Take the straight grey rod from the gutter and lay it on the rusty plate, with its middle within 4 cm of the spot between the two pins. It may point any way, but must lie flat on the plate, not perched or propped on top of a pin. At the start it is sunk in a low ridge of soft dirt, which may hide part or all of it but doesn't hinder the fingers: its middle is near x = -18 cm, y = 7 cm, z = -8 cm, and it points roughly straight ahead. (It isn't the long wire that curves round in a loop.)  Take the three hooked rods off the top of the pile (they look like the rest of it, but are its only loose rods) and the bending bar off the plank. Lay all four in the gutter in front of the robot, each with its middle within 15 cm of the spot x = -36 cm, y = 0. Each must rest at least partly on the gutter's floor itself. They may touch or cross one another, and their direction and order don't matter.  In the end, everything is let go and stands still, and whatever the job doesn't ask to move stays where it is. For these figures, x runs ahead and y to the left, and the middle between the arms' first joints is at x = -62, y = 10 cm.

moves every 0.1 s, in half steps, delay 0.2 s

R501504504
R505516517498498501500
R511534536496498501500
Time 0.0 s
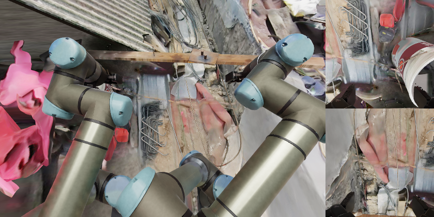C555 R578634377500587550400501500088 L439636376498587549400498500088

R514556557495496504500
R513578574493494504500
R507602588490492503500
R496624600489492504500
R481646605489492504500
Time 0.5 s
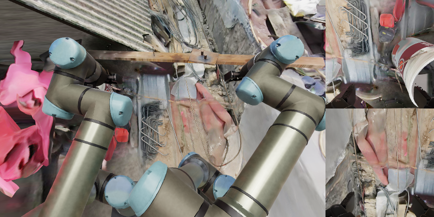C555 R581645388498588547400499497088 L439636376498587549400498500088

R462668604487490504500
R440686597485488500500
R420702586485488500500
R400712569485488499500
R385720547485490499500
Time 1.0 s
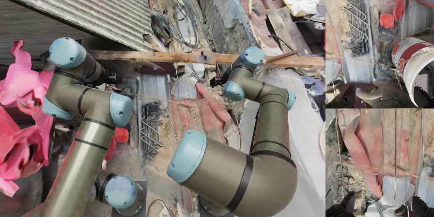C555 R574680410493593537401496489088 L439636376498587549400498500088

R373720521486490496500
R369716495488490495500
R370706474488488495500
R376692453488488495500
R386674438490490495500
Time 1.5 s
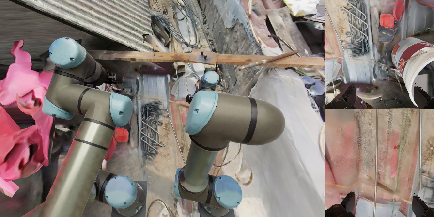C555 R547729417492596527402497481088 L439636376498587549400498500088

R397656426492492494500
R413634423494492494500
R428612426494492494500
R445588433494494495500
R460564448497496497500
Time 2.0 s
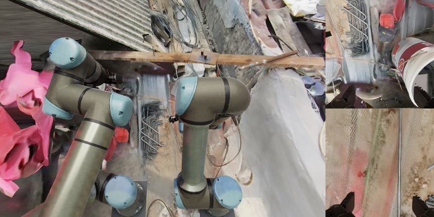C555 R524764403495598520403500474088 L439636376498587549400498500088

R477538467
R489516487
R499504496
hold
hold
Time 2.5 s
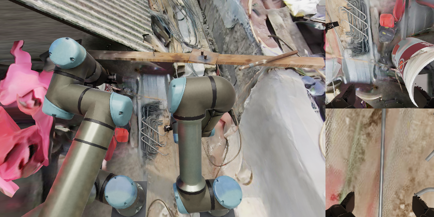C555 R517775394496598518404502472088 L439636376498587549400498500088

hold
hold
R501506502500500500460
R501510502500500500460
R501514504498502501460
R501512504500502500460
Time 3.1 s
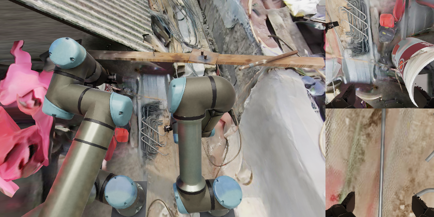C555 R517776394496598518404502472078 L439636376498587549400498500088

R501512504500502500470
R499512504500500500478
R499510503498500501494
R499508504
R501508502
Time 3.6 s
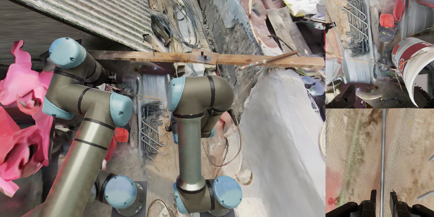C555 R517778395497598517404501473023 L439636376498587549400498500088

R501508502
R501506502
R501506502
R501506504
R499506504
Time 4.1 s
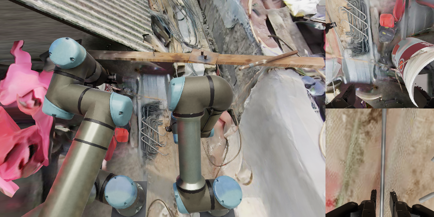C555 R517780395496598517404501473023 L439636376498587549400498500088

R499506504500502500500
R499506503
R501506502
R501506502
R501506502
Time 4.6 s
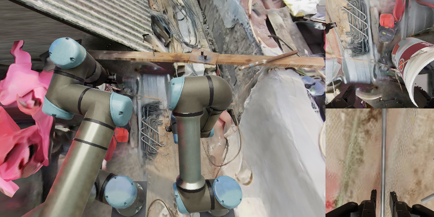C555 R518781396497598517404501474023 L439636376498587549400498500088

R501506502
R499504503
hold
hold
hold
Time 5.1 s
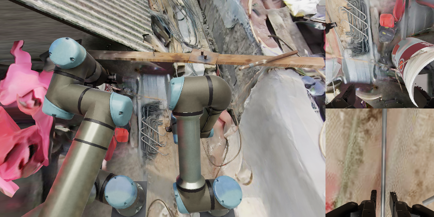C555 R518782396497598517404501473023 L439636376498587549400498500088

hold
R500500500500502500477
R500500500500502500477
R500500500500500500479
R500500500500500500493
R501488497500500500493
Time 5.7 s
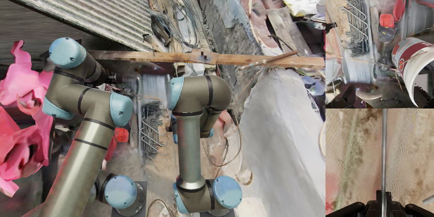C555 R518782396497598517403501474008 L439636376498587549400498500088

R501476496500500500493
R501466496
R501472497
R501484497
R502494499
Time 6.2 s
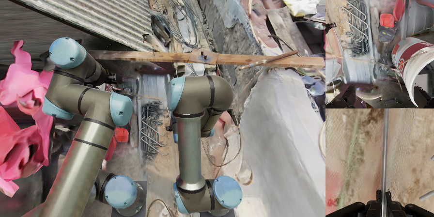C555 R518779395497599517403501474008 L439636376498587549400498500088

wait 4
R499496503
R499490509500496500493
R500478519499492498493
R501462529499486496493
R501448537498482494493
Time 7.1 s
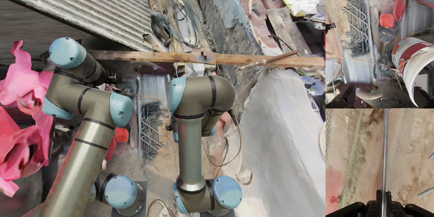C555 R518777396497599517404501473008 L439636376498587549400498500088

R501434542498478494493
R500420546498474494493
R500404546498470492493
R502388546497468490493
R503374541497466490493
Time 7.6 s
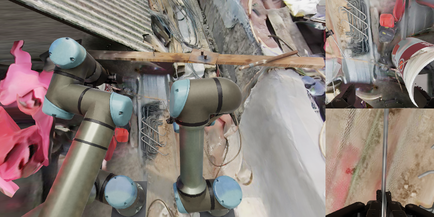C555 R518763404498599514410504458008 L439636376498587549400498500088

R503358535495464491493
R505346523495462491493
R506332513495460491493
R508326498495460491493
R507318483495458491493
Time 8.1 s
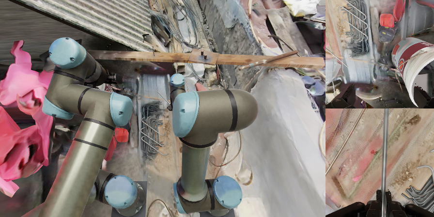C555 R519733412502599511425508434008 L439636376498587549400498500088

R510316465495460491493
R512316450494458494493
R514320437494460494493
R514326424494462494493
R515336415496464493493
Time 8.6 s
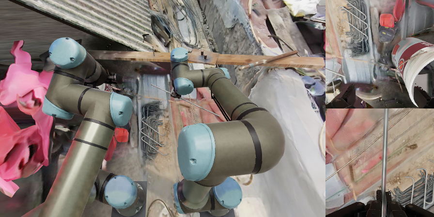C555 R521693405505600507450509414008 L439636376498587549400498500088

R515348407494466494493
R515362403494468494493
R515378403494472495493
R513396408496474495493
R511414417497478497493
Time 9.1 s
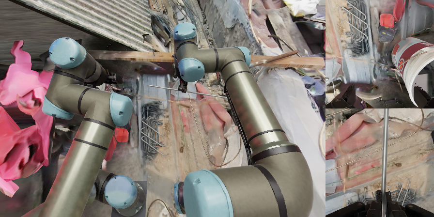C555 R525658385508600504475506403008 L439636376498587549400498500088

R510432432497482497493
R508450447497486499493
R505470469497492499493
R502488487
hold
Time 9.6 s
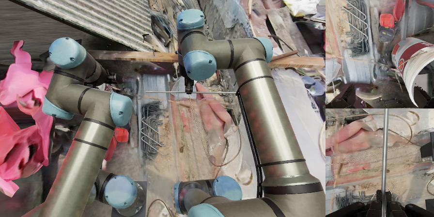C555 R527641369510599502490503401008 L439636376498587549400498500088

hold
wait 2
R501496516
R505486557500496500493
R514474617500490500493
R526470674500486500493
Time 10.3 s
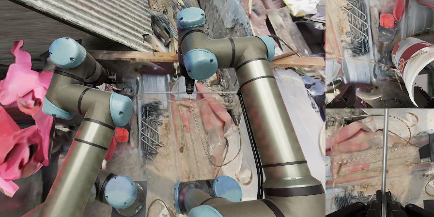C555 R527640370510599502491503400008 L439636376498587549400498500088

R538478712498484501493
R549494728497482499493
R557514725497482499493
R558528702497484499493
R554534663498488501493
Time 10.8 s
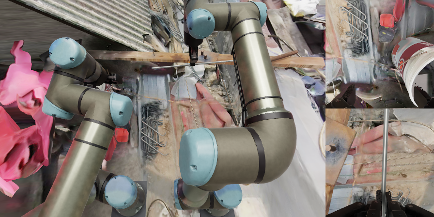C555 R535636411510599502503502400008 L439636376498587549400498500088

R537526604498492501493
R519514546
R506504511
hold
hold
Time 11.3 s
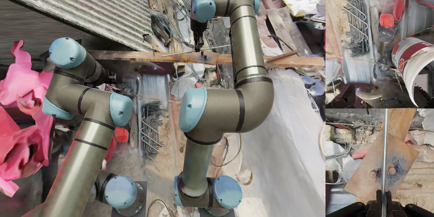C555 R543641438510599502510501401008 L439636376498587549400498500088

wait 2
R500506500
R501512502
R501518502
R501516502
R500516500500502500493
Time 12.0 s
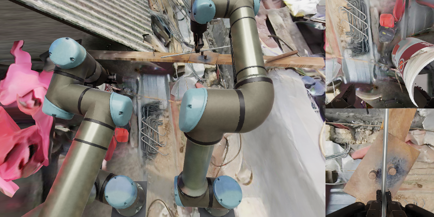C555 R543643438510599502510501401008 L439636376498587549400498500088

R500512500
R500512500
R500510500
R500510500
R500508500
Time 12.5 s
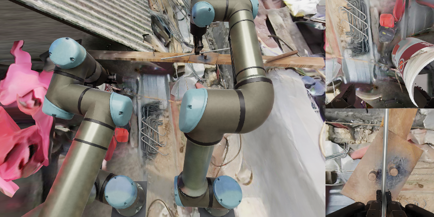C555 R543646438510599502509501400008 L439636376498587549400498500088

R500508500
R500508500500502500493
R500506500
R501506502
R501506502
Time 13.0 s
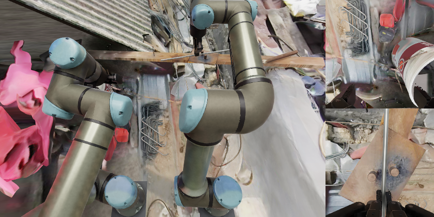C555 R543648438510599502509501400008 L439636376498587549400498500088

R500506500
R500508500
R500506500
R501506502
R500506500
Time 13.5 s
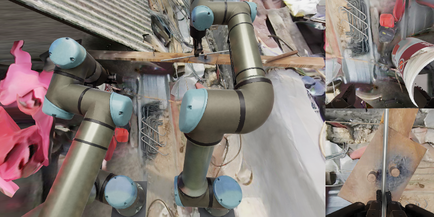C555 R543649439510599502508501400008 L439636376498587549400498500088

R500506500
R500506500500502500493
hold
hold
hold
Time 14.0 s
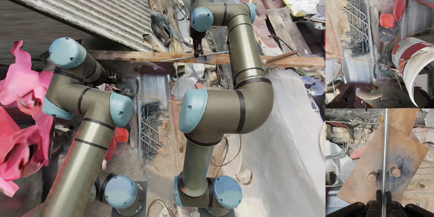C555 R543650439510599502508501400008 L439636376498587549400498500088

hold
hold
R500500500500500500540
R500500500500500500540
R500500500500500500540
R502500499500500500527
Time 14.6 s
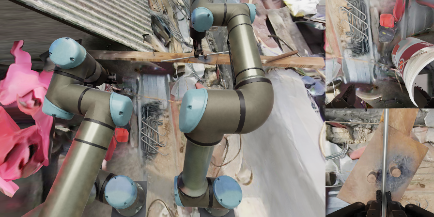C555 R543650439510599502508501400014 L439636376498587549400498500088

R500488500500500500514
R497476499
R496466499
R496470499
R496470501
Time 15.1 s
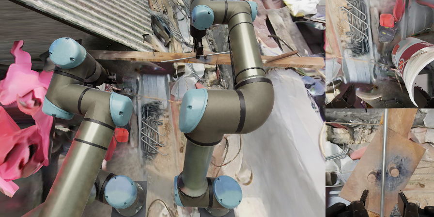C555 R543648438510599502508501400048 L439636376498587549400498500088

R496482501
R496494501
hold
hold
hold
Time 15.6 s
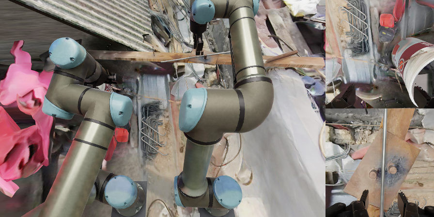C555 R543643438510599502508501400048 L439636376498587549400498500088

hold
R515498501
R553494502502496499500
R612488502503494497500
R665480496504490492500
R703474486505488490500
R728472470505486488500
R737472452502486487500
R731472435500488485500
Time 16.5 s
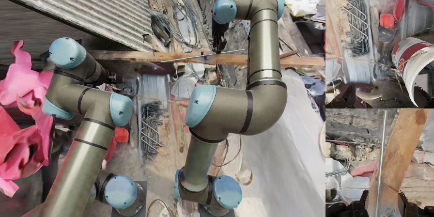C555 R573640438515599505514503401048 L439636376498587549400498500088

R709474425499488484500
R680474424498490486500
R636480434498492488500
R586486454498496494500
R537492478
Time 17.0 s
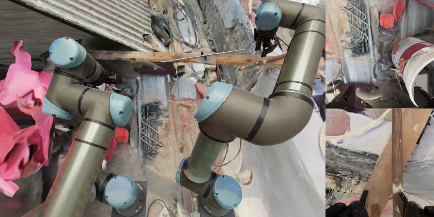C555 R620635423525597506524500403048 L439636376498587549400498500088

R511494494
R500496500
hold
hold
R503518503
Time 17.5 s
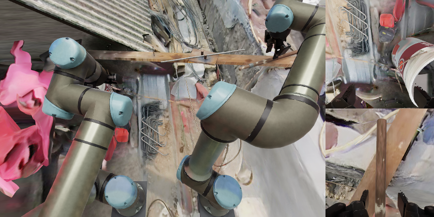C555 R628634419526596506525499403048 L439636376498587549400498500088

R504558507
R505576509500502500500
R504552505
R501512502
hold
hold
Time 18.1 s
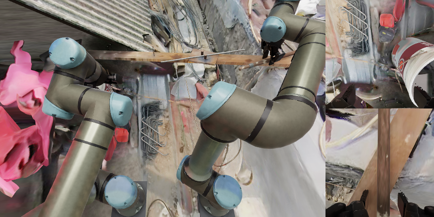C555 R628644421526596506524499403048 L439636376498587549400498500088

hold
R502500499500500500460
R502500499500500500460
R502500499500500500460
R502500499500500500471
R502500499500500500479
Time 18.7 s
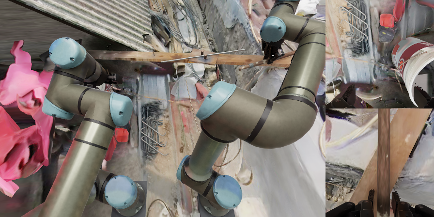C555 R628644420526596505524499403025 L439636376498587549400498500088

R502500499500500500479
R500488500500500500479
R498476501
R496464501
R496464499
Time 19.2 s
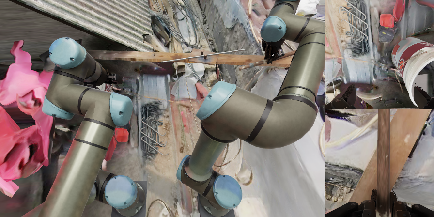C555 R628643420526596505524499403022 L439636376498587549400498500088

R494470500
R496482501
R499492503
hold
hold
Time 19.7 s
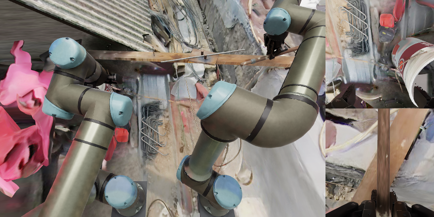C555 R628637420526596505524499403022 L439636376498587549400498500088

hold
R485500499
R450502495503504503490
R395504487504506507490
R343506474507510510490
R301510456506512513490
R276518435505516515490
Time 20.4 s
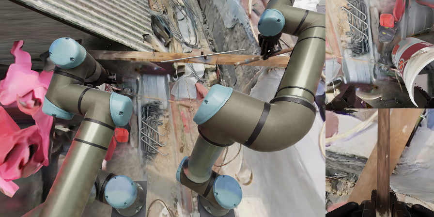C555 R617638419524597506521501402022 L439636376498587549400498500088

R260524410504518518490
R258532386502518518490
R268538364500520519490
R286544347497520518490
R310550338495520516490
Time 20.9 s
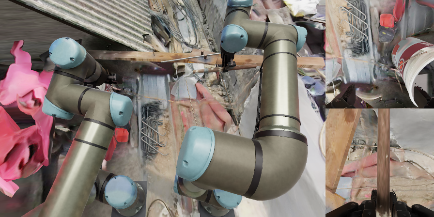C555 R566643401513599507508506401022 L439636376498587549400498500088

R340552339494518514490
R371550350493516513490
R402544369494514508490
R432536398495512506490
R461524435497508503490
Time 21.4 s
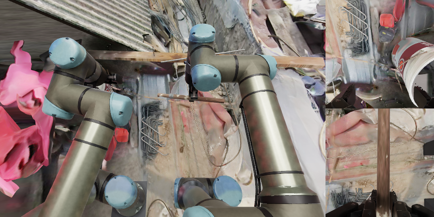C555 R528654367502600502494502400022 L439636376498587549400498500088

R482512470
R493504492
hold
hold
hold
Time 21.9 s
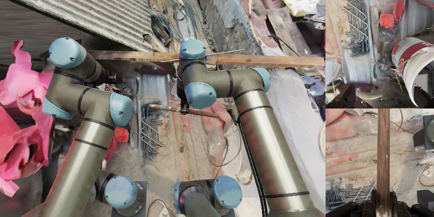C555 R521658356500600500489500401022 L439636376498587549400498500088

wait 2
R501502504
R500514515500504500490
R501530531500508500490
R502550547500512500490
R505566561500516500490
R506584572500520500490
R508600579498526501490
R511618580498528501490
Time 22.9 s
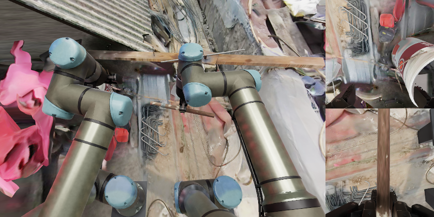C555 R521667365500600500481500402022 L439636376498587549400498500088

R515632579498530501490
R515646573500532500490
R519654565500534500490
R521662554500536500490
R525668540499538498490
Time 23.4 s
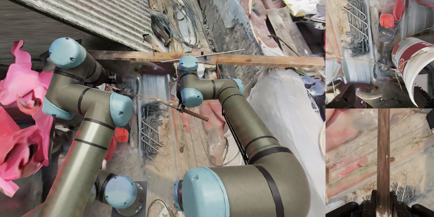C555 R524695382499600500460499408022 L439636376498587549400498500088

R525672526499540498490
R526670511499540498490
R528666495500540500490
R527658479500540500490
R525650465498540501490
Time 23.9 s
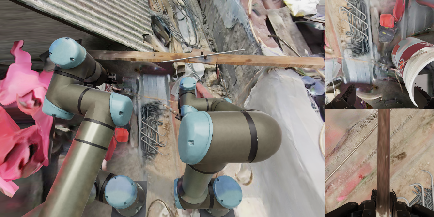C555 R529733389500600500434500425022 L439636376498587549400498500088

R523638455498538501490
R523624447500538500490
R519610440500536500490
R515596434500534500490
R514582433498532501490
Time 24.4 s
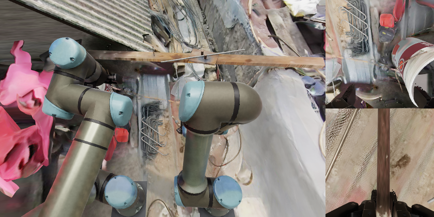C555 R534764381500600500415500448022 L439636376498587549400498500088

R513568435500530500490
R510554440500528500490
R508544445500524500490
R506532452500520500490
R504524461500516500490
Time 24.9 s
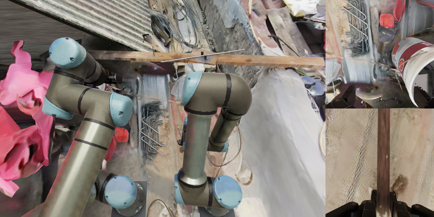C555 R537780367500600500405500469022 L439636376498587549400498500088

R503516470500512500490
R503510482498508501490
R501506491
hold
hold
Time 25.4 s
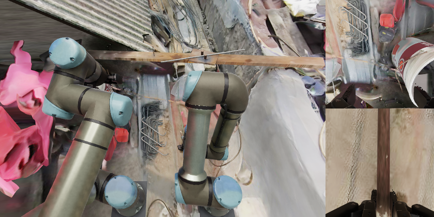C555 R538785359500600500402500479022 L439636376498587549400498500088

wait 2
R501502502
R501504502
R501506502
R500506500
R500506500
R500506500
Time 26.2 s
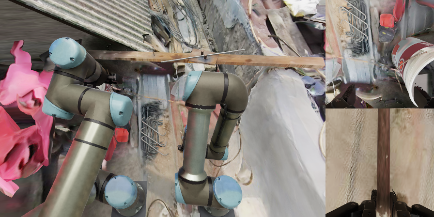C555 R538786360499600500402499479022 L439636376498587549400498500088

R501506502
R501506502
R501506502
R500506500
R500504500
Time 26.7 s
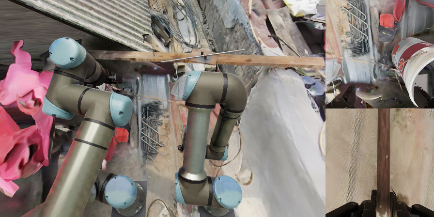C555 R538787360499600500402499479022 L439636376498587549400498500088

R498504501
hold
hold
hold
hold
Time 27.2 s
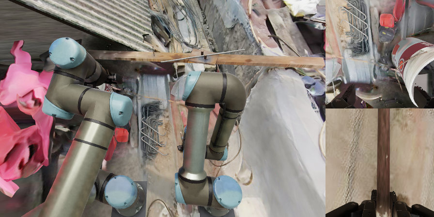C555 R538788360499600500402499480022 L439636376498587549400498500088

R500500500500500500519
R500500500500500500519
R502500499500500500519
R502500499500500500510
R501488497
R499476498
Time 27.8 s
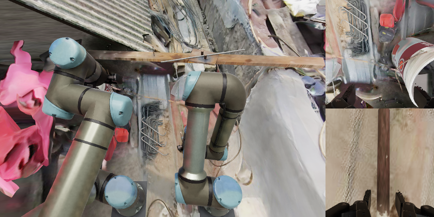C555 R538788360499600500402499479041 L439636376498587549400498500088

R499466498
R500466500
R499466498
R500470500
R500482500
